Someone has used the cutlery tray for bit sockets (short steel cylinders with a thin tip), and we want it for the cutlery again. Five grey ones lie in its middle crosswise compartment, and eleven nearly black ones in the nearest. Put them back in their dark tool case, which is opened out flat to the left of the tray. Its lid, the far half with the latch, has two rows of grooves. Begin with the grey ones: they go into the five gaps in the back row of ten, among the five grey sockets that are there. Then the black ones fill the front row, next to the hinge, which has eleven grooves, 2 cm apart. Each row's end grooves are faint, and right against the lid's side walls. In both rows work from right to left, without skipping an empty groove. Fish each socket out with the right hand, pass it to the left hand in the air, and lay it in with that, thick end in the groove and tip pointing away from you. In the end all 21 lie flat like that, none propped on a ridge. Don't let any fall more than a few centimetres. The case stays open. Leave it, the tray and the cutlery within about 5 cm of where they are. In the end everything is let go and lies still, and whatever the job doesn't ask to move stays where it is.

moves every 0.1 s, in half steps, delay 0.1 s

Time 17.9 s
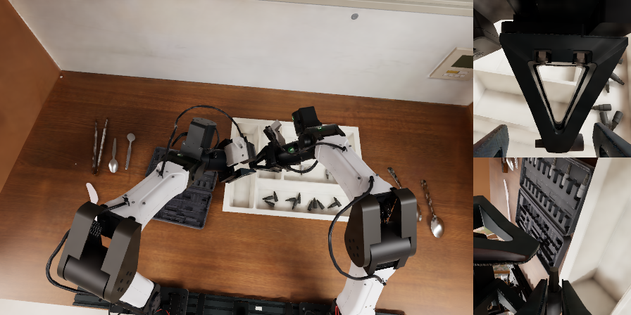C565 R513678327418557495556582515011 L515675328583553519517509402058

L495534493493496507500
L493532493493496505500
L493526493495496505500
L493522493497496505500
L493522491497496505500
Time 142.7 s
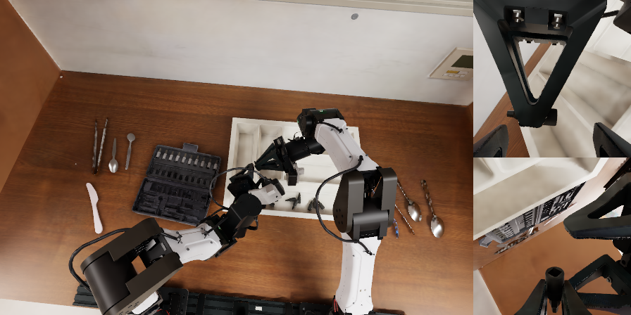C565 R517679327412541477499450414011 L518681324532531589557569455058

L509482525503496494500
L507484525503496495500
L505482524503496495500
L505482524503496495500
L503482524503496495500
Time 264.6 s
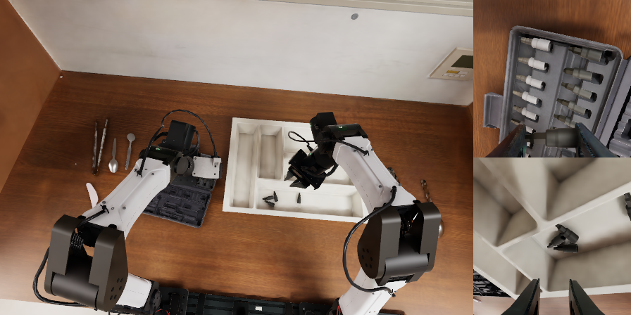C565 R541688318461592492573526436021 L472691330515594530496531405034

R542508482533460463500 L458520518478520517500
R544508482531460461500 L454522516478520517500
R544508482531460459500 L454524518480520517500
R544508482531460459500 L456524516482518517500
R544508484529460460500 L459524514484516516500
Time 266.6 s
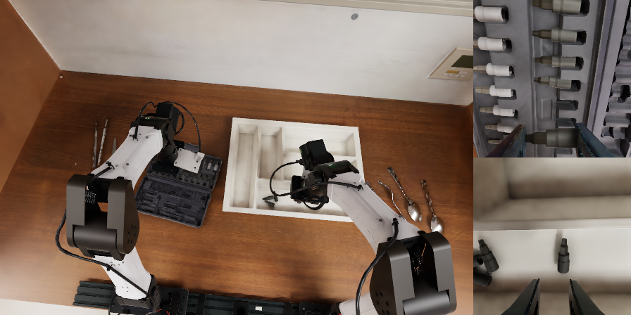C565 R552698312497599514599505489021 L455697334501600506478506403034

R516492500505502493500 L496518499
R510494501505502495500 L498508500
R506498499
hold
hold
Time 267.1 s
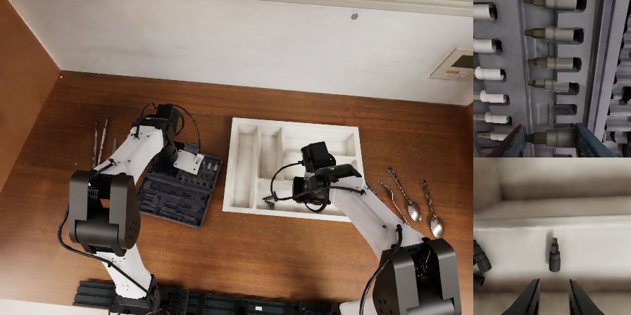C565 R553697311500599517599502488021 L455700334500600503476503403034

hold
hold
R498510502498500500500 L500506502
R499520504496500501500 L498512502
R499536504492502499500 L498518502
R498548502490502499500 L498520500
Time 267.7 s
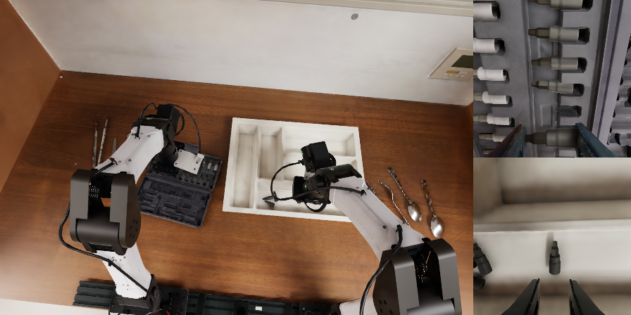C565 R553697312500598518599502488021 L455701335500600504476504403034

R498554498488502498500 L497518496494500501500
R498548498488500500500 L497518492494500501500
R499544496488500500500 L499514494
R499540496490500499500 L499510496
R499532496492500499500 L499508496
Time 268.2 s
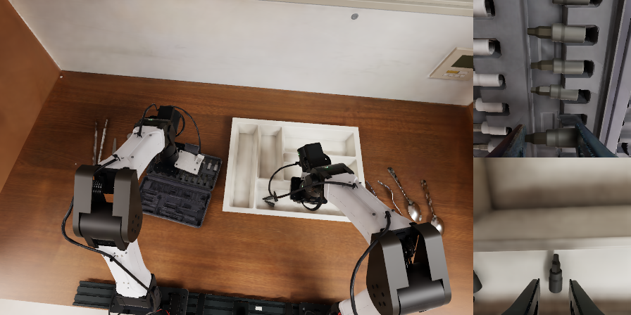C565 R553703313501599515599501488021 L455704335500600503476503403034

R499530494490502499500 L499510492496500501500
R499534494490502499500 L499512492
R499534494490500499500 L499512492
R499530496492500499500 L499512492496500501500
R499528496492500499500 L499510492
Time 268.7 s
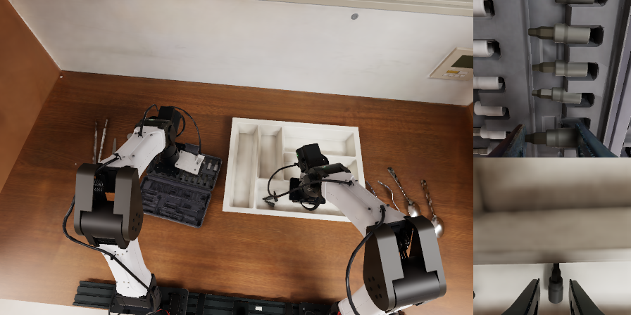C565 R553706313501599513599500488021 L455705335500600503476503403034

R499526496492500499500 L499510492
R499524496492502499500 L499506492
R500520498494502501500 L499506492
R500518498 L499506492
R500518498 L499506492
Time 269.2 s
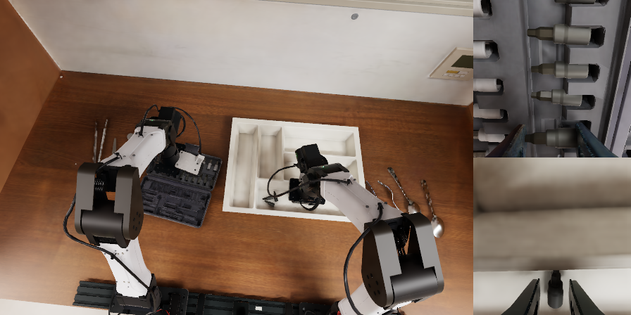C565 R553707313501599512599500488021 L455706335500600502476502403034

R499518496494500501500 L499506492
R500514498 L499504494
R498508500 L499502496
hold
hold
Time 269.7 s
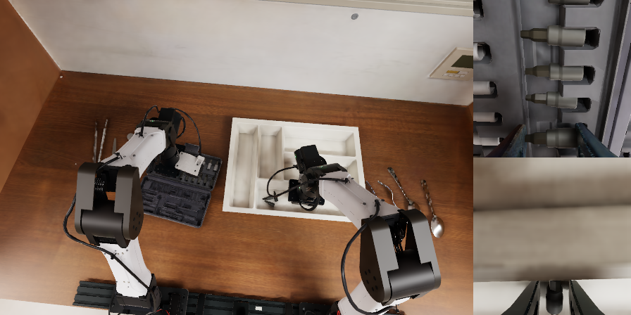C565 R553709312502600510599499488021 L455706334500600501476501403034

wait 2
R500502502500500500495 L500500500498500500514
R500502502500500500495
R498502502500500500491 L500500502500500500496
R496502503500500500492 L500498502500500500490
R494502501500500502494 L500498502500500500495
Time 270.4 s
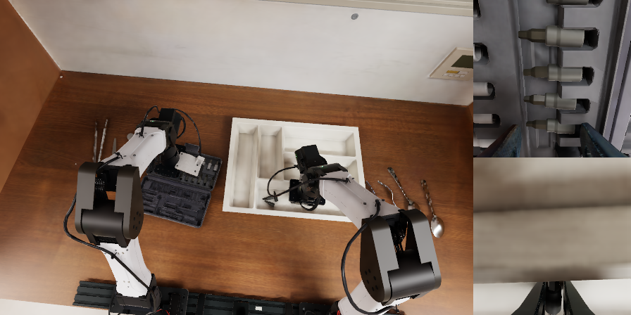C565 R554709313503599510599498488013 L455706334500600501476501403039

R494502501500500502495
R494502501498500502495 L501498504
R494502501500500502495 L501498504
R494502501500500502505 L501498504
R494502501 L501498504
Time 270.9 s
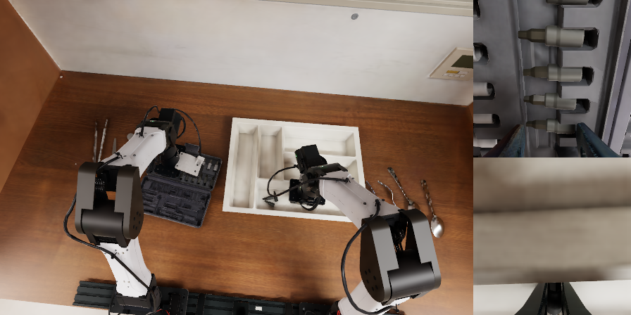C565 R554709313503599510599498488011 L455706334500600501476501403036

R496502501 L501498504
R496502501 L501498504
R496502501
R496502501
R496502501
R496502501
R496502501
R496502501
R496502501
R496502501
R496502501
R495490505502500502500 L501488504504500499500
R495480509506500503500 L501480506506500499500
R494450513515500504500 L505456507510500499500
R494422515521500505500 L512432511514498496500
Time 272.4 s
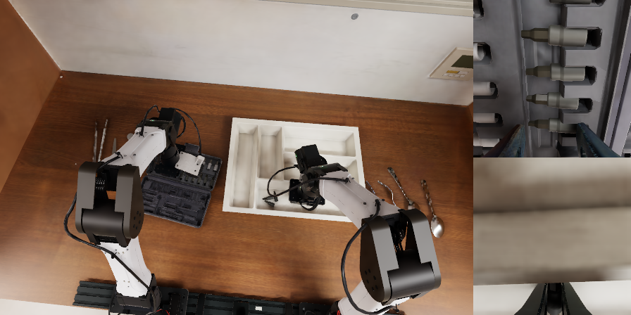C565 R554709313503599510599498488011 L455706335500600501476501403036

R488394518526498511500 L533418506514496482532
R486378516526498513500 L555410505516492470533
R468392520519492524500 L576418498512488458516
R455410526513486535500 L587426490507486451500
R445426526506482542500 L597432485503486447500
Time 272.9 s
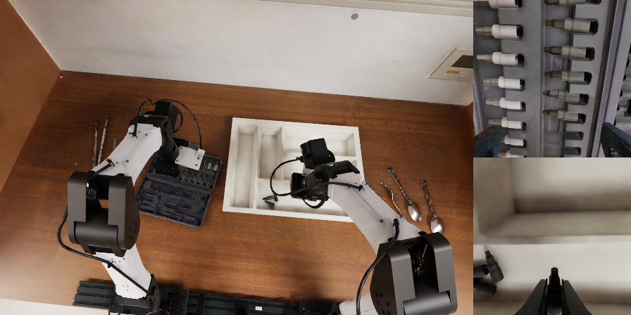C565 R550696315494598518599508489011 L459697335511599505480507402068

R438432523504478546500 L603432482503486447500
R434442521502476546500 L604432480503488445500
R432450517498476547500 L603434474501488445500
R432452517499476549500 L603440470499488446500
R430450518501476550500 L602446462496488444500
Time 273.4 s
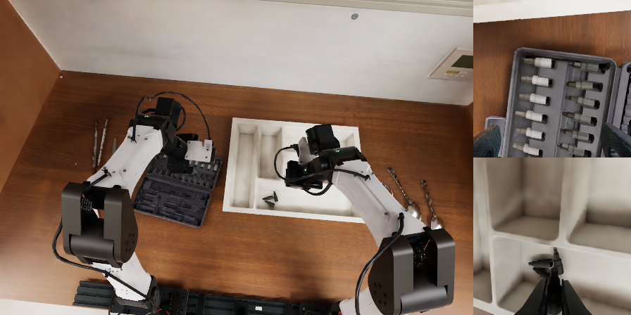C565 R539689320465593515594535499011 L475688334539592509491514401068

R429448516501476550500 L602448460494488444500
R429448516499476551500 L599448458492488445500
R429448516499476551500 L599448458490488445500
R433450515501476548500 L593452455489490449500
R451454509503482538500 L569460456487492461500
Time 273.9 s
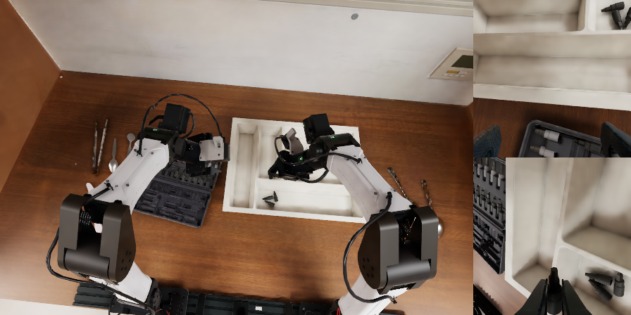C565 R526685324438578505579561507011 L492681333564575516504518402068

R454454506505484534500 L559466458487494465500
R456456506504484532500 L554468464490494469500
R458460506504486530500 L549472463490496471500
R464466501504488526500 L544474464491498475500
R468466500503490520500 L538478465491500479500
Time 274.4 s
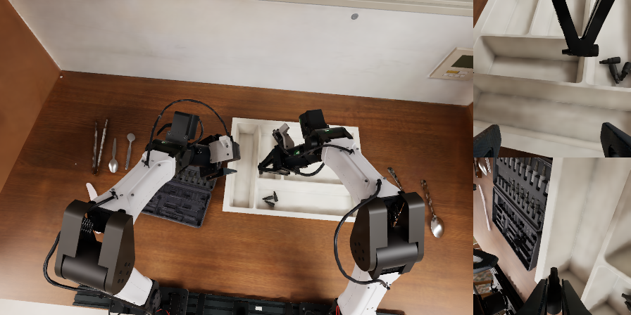C565 R520682326424565498565575511011 L502678331576563519512515402068

R470464502506490517500 L534480467492500483500
R470466502506490515500 L530480468494500485500
R473470498506490513500 L524480470494502489500
R473474498507492509500 L522484471495502491500
R473476498507492507500 L525484472497504492500
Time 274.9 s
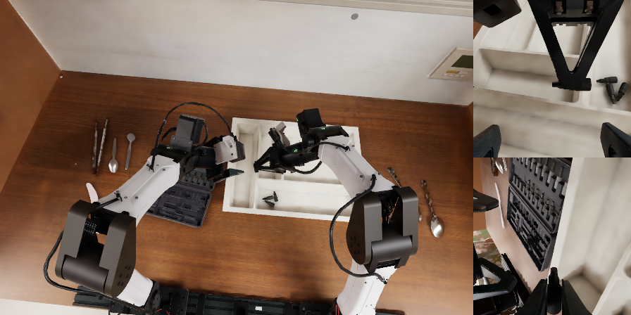C565 R516682327420559496559580511011 L506677330579558519515511402068

R471476498507494507500 L525486474499504492500
R475478497507494505500 L519488475497504494500
R481476496505496505500 L513490476
R487478496503496504500 L511492474
R488478498 L511492476
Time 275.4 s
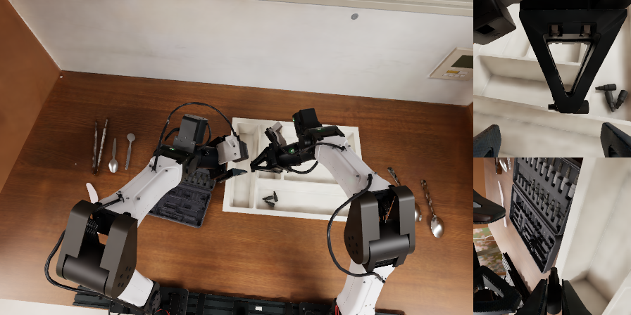C565 R514681328419558495557581513011 L508676330580557519515511402068

R488478498 L509492477
R489476495505498503500 L509492477
R491478495 L507492479
R494480497 L504492485
R498482498 L503492492
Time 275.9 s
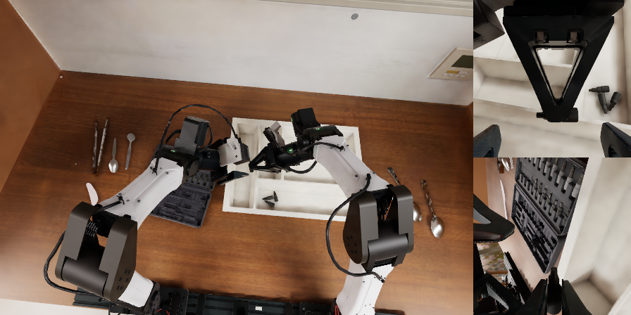C565 R513681327418557495556582514011 L510676328581557517514510401068

R500482498 L501496496
R500484500
R500486500
R500492500
hold
